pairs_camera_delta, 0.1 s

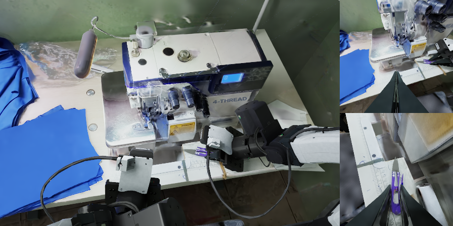R 109 111 756, -65 24 72, 15 -89 43, 20. L -69 117 593, 1 -50 87, 99 10 4, 0. Camera 709, 8 -52 -85

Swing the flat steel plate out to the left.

R: position x=+12 y=-7 z=-30 rotation rx=+0.6 ry=-1.5 rz=+0.5 grip=-4 | L: position x=+26 y=-8 z=+18 rotation rx=+0.6 ry=-0.8 rz=-2.1
